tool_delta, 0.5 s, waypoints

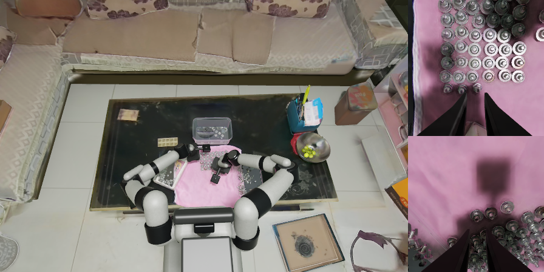R 110 1300 502, 0 100 1, -91 0 41, 18. L -24 1300 585, 34 94 5, 11 1 -99, 20. Camera 1345, 1 87 49, 100 -1 0

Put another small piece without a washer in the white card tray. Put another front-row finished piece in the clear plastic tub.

R504498506500501497501 L500502507499500501501
